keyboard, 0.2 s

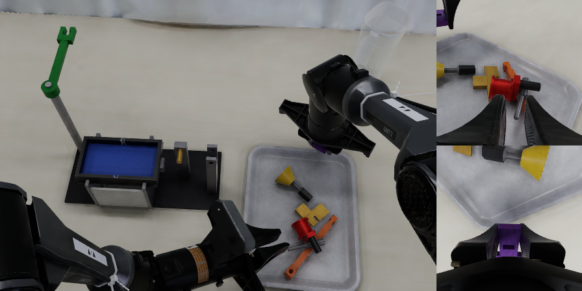R 188 688 405, 17 98 14, -82 6 57, 26. L 88 669 218, 85 39 36, 43 -10 -90, 16. Camera 743, 0 86 50, 100 0 0

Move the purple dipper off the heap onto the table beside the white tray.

R> a1 f16 w24 i4 e6 x13 L> x1
